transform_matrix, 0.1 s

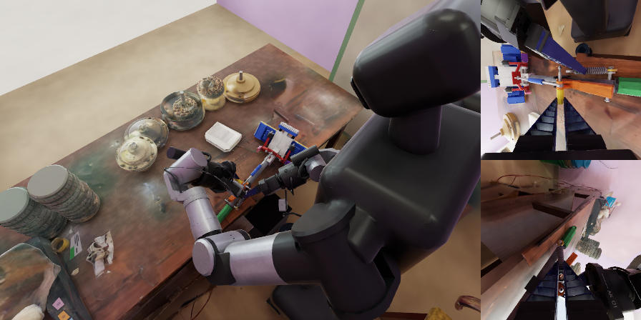R 295 100 47, 40 79 -47, -5 53 84, 12. L 358 78 70, -23 -57 -79, -10 82 -56, 14. Camera 49 386 910, 37 -39 -85, -72 -69 0
right matrix: -0.916 -0.049 0.398 0.295 0.313 0.533 0.786 0.100 -0.250 0.845 -0.473 0.047; gripper: 0.012
left matrix: -0.968 -0.098 -0.230 0.358 0.053 0.820 -0.570 0.078 0.244 -0.564 -0.789 0.070; gripper: 0.014

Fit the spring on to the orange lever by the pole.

right matrix: -0.915 -0.040 0.401 0.295 0.320 0.532 0.784 0.100 -0.245 0.846 -0.474 0.046; gripper: 0.000
left matrix: -0.968 -0.097 -0.230 0.358 0.053 0.820 -0.571 0.077 0.244 -0.565 -0.788 0.071; gripper: 0.000
